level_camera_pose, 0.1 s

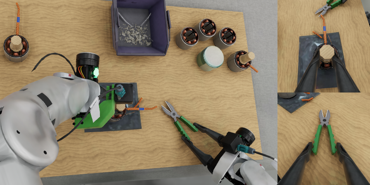R 356 681 76, -63 47 63, 71 0 71, 40. L 174 639 117, 80 61 -1, -1 0 -100, 18. Camera 712, 31 93 21, 95 -32 0
R589670269437547563571500571040 L544660279580561499499500400018

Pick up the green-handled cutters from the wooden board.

R589671269437546562570500571041 L543660279579561499499499400005
